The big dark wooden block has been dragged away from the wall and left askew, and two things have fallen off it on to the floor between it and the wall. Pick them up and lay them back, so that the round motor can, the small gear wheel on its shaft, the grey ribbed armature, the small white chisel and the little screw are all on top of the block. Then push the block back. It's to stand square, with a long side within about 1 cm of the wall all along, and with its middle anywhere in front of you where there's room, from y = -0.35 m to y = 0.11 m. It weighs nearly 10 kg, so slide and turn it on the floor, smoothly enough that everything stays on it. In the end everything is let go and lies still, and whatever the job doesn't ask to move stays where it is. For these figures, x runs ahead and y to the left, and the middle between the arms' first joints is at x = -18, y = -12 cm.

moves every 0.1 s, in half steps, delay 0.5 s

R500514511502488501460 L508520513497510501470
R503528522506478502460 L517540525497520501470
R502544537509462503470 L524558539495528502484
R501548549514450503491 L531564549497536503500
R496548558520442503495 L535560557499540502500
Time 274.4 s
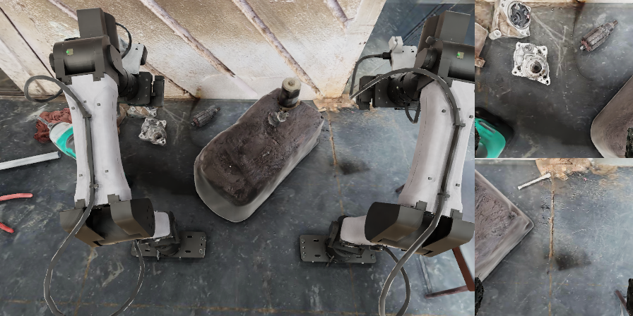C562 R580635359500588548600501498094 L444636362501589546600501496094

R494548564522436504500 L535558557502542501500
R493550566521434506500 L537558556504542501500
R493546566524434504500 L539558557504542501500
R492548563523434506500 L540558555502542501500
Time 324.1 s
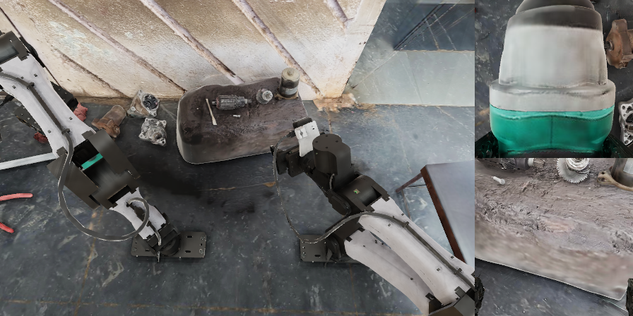C562 R532668352461546580590500544093 L391649352476596512547500588058

L482462519515502516490
L479450522520502520490
L479444522522502523490
L477438522525502526490
L481438517523506525490
L483440511523510525490
L489440500523516525490
L495442490522522527490
L503444480520526526490
L508444473518530528490
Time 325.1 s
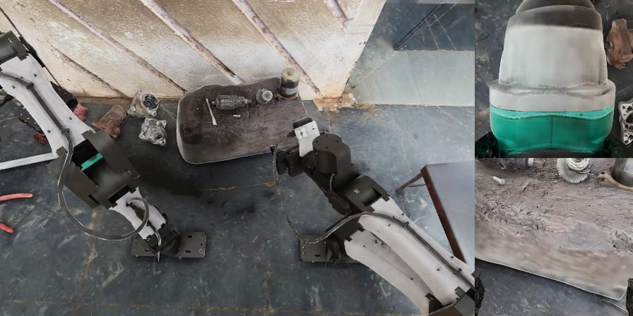C562 R532668352461546580590500544093 L391649352476596512547500588058

L510446467516530527490
L514448460514530526490
L514450454510528525490
L515454452508528524490
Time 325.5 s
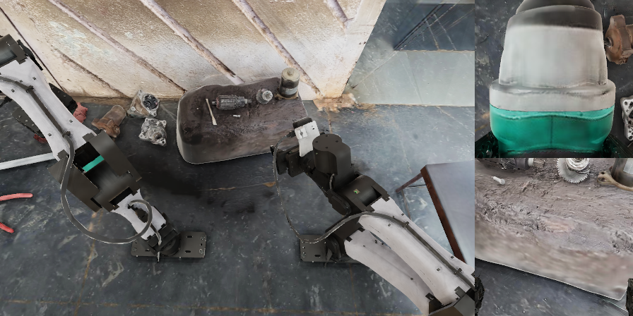C562 R532668352461546580590500544093 L392648350477596515553499585058

L514454454506524525490
L514456456506522525490
L512456462506518524490
L508456465506514524490
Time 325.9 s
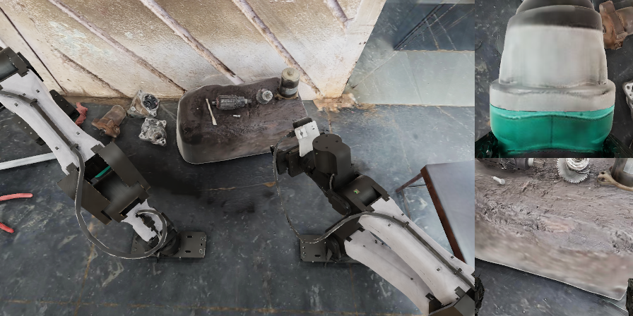C562 R532668352461546580590500544093 L394648347479595522565497576058

L506464470504508518490
L508472473501504515490
L509480474500500513490
L511488470497498508490
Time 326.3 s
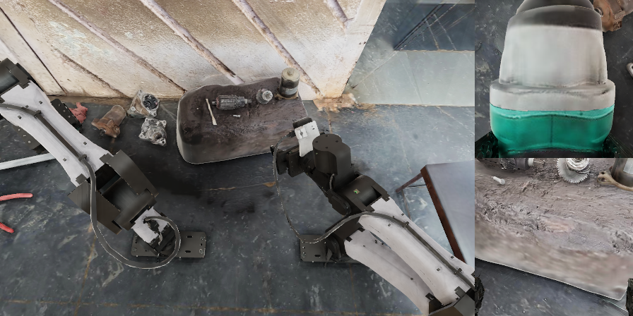C562 R532668352461546580590500544093 L397648342481595525574497567058

L514496467494496504490
L514502467491496501490
L514502467491496501490
L517508466490496499490
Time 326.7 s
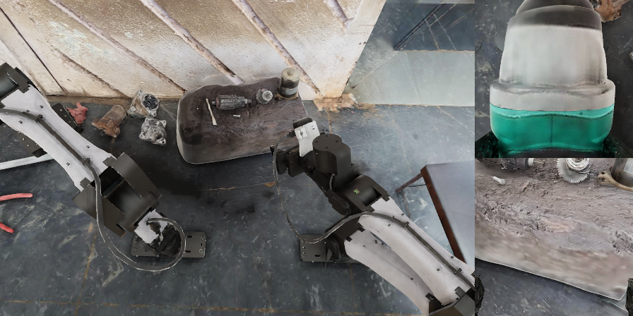C562 R532668352461546580590500544093 L398648340482595525578498563058

L518512462487496495490
L520514461487496495490
L521518459484494492490
L524522458482494491490
L524524458482494491490
L524526456483494489490
L524524456482494491490
L524524456481494489490
L524524458481494489490
L524524458481494489490
L524524458481494489490
L524524458481494489490
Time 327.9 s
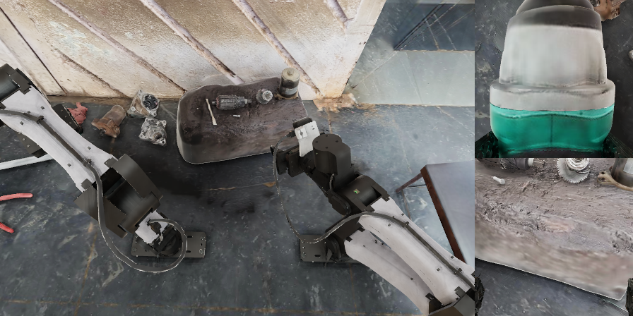C562 R532668352461546580590500544093 L398648340482595526579499562058

L524524458483494489490
L524524458481494489490
L524524458481494489490
L523524459481494489490
L523524459481494489490
L523524459481494489490
L523524459481494489490
L524524458481494489490
L523524459481494489490
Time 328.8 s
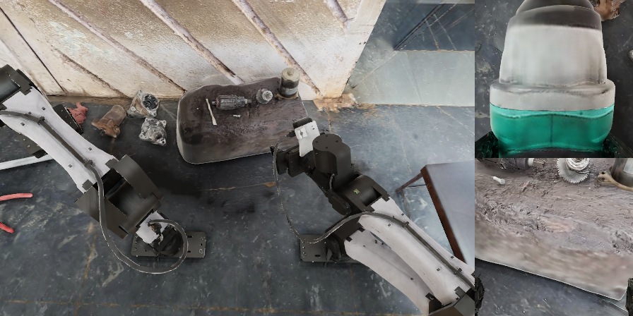C562 R532668352461546580590500544094 L398648340481595526579499562058

L500500500500500500490
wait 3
L494488504504500506490
L488476510509500512490
L484462515515500516490
L478448520520500522490
L477438524523502525490
L473426528527502531490
L471418528530502534490
L471412528532502535490
L477414517532502535490
L482414508531502537490
L488418498530502536490
L497420486530502536490
L497420484528502535490
L498422487526502535490
L496422499526504535490
L493422508528504535490
L488420515530502536490
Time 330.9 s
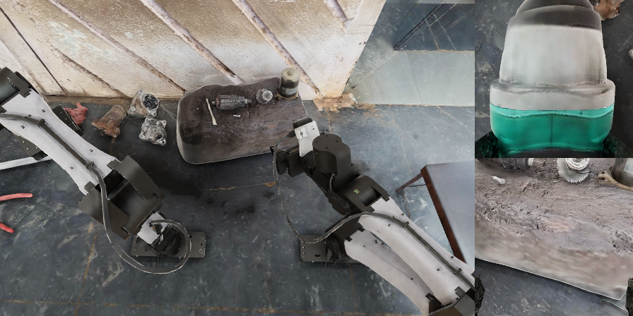C562 R532668352461546580590500544094 L399648338481594527579498562058

L485420518530502536490
L487428519527502531490
L488436515524500528490
L492446512521500525490
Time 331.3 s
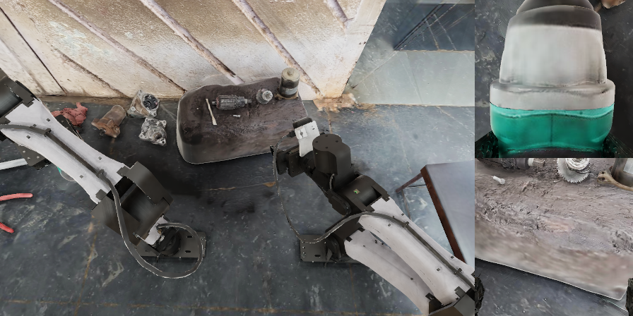C562 R532668352461546580590500544094 L401648333481595526579499562058

L495454509518500521490
L498464506514500515490
L501470504510498512490
L501472504510498512490
L501478504509498510490
L502484505506498506490
L502488505504498506490
L504492506503498503490
L504496506500498500490
L504498508
L502500507
L502500505
L501498504
L501498504
L501500504
L502500505
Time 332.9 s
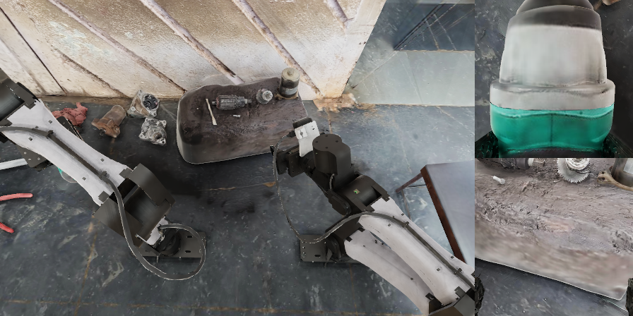C562 R532668352461546580590500544094 L401648332481595526579499561058

L501498504
hold
hold
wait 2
L501498503501500498536
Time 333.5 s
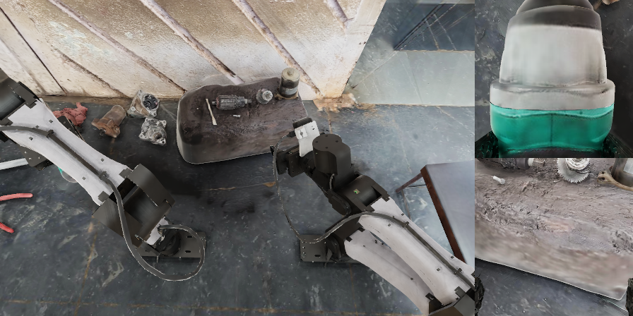C562 R532668352461546580590500544094 L401648332481595525579500561058

L501498503501500498536
L501498503501502498531
L498498506
L495496507501504503500
